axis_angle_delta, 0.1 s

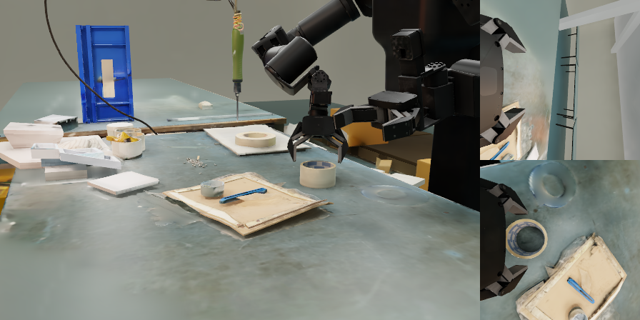R 300 55 42, 15 31 -94, 90 -44 0, 103. L 429 400 201, 95 19 -25, 19 -98 1, 107. Camera 860 1074 346, -32 -91 -24, -94 33 0

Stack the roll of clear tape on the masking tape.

right position: -0.1 0.3 -1.0; rotation: 0.09 0.80 0.59 0.2; gripper: 10.3
